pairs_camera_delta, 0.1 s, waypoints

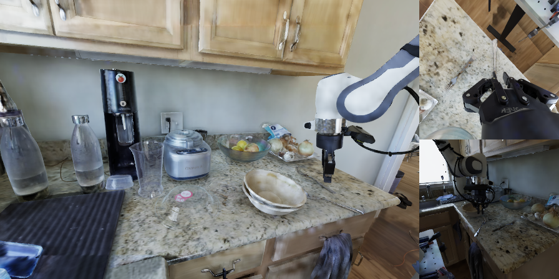R 421 136 612, 12 96 24, -48 27 -83, 26. Camera 398, 5 -95 -31

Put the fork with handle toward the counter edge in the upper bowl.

position x=+9 y=+5 z=+0 rotation rx=-1.4 ry=+0.0 rz=+0.4 grip=-1
